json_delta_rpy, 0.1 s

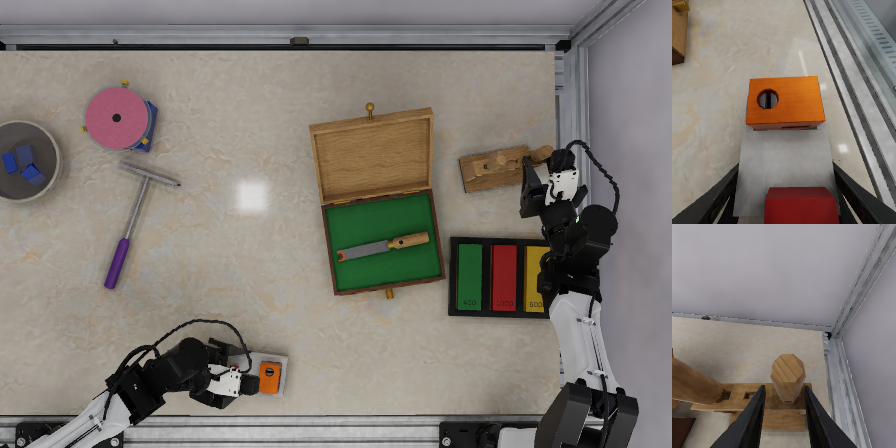R 516 -453 136, 90 18 -39, 19 -98 -3, 39. L 133 74 25, -9 -70 -71, -99 12 0, 72. Camera 355 -94 1230, 5 -1 -100, 0 -100 1

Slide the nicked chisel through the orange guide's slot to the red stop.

{"right": {"position": {"x": -13.8, "y": -0.9, "z": 3.5}, "rotation": {"roll": -0.1, "pitch": 0.3, "yaw": 0.3}}, "left": {"position": {"x": -1.7, "y": 3.8, "z": -4.6}, "rotation": {"roll": 1.1, "pitch": 0.5, "yaw": 0.3}, "grip": 0.33}}
